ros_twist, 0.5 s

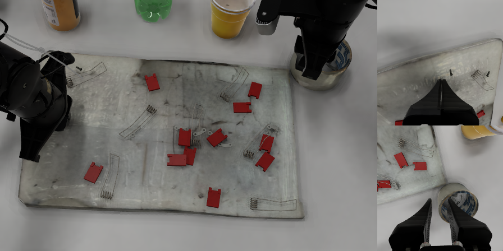R 427 -210 82, 6 2 -100, 95 -31 5, 24. L 341 142 27, 25 -12 -96, 94 -22 27, 0. Camera -3 4 710, 44 -6 -89, 0 -100 7

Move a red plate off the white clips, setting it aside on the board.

right_twist: {linear: {x: -0.119, y: 0.137, z: -0.026}, angular: {x: -0.04, y: 0.06, z: 1.42}}
right_gripper: {position: 0.025}
left_twist: {linear: {x: 0.000, y: 0.000, z: 0.000}, angular: {x: 0.00, y: 0.00, z: 0.00}}
left_gripper: {position: 0.000}
